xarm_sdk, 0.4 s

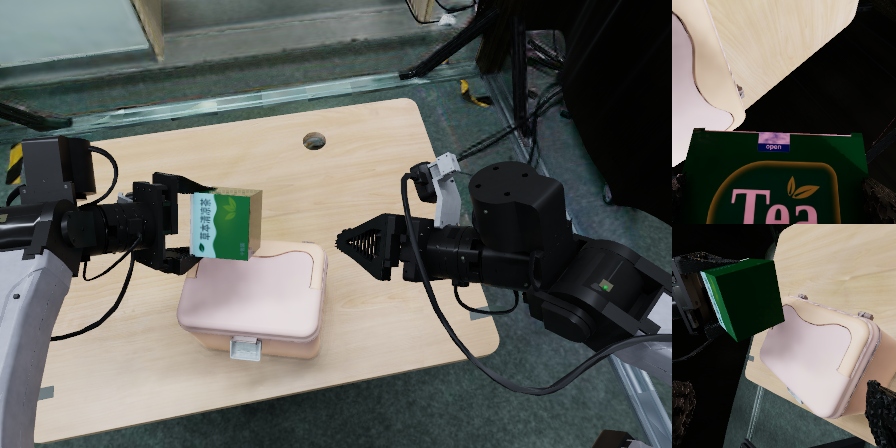R 307 -28 314, 50 72 -48, 22 -64 -73, 93. L 409 166 259, 29 -75 -60, 76 -20 62, 77. Camera 72 57 810, 47 -9 -88, -19 -98 0
right.set_servo_cartesian([306.7, -28.4, 314.4, -123.2, -28.8, -17.2])
right.set_gripper_position(843)
left.set_servo_cartesian([409.1, 166.3, 258.8, 133.9, 30.7, 47.5])
left.set_gripper_position(700)

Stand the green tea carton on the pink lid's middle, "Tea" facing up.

right.set_servo_cartesian([301.7, -31.5, 317.2, -122.7, -30.0, -15.5])
right.set_gripper_position(846)
left.set_servo_cartesian([400.0, 155.1, 251.9, 135.8, 7.5, 40.8])
left.set_gripper_position(653)
